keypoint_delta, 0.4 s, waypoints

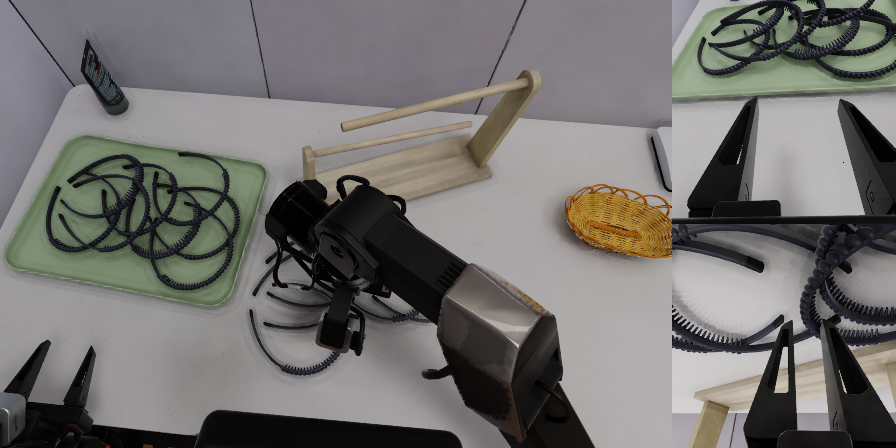R 30 601 217, 9 97 23, -96 2 28, 16. L -332 553 98, 6 21 98, 98 15 -9, 49. Camera 657, 0 89 45, 100 0 0

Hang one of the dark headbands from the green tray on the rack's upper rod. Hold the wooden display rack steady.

R559456547450510492460478545 L504436539458580465531569474
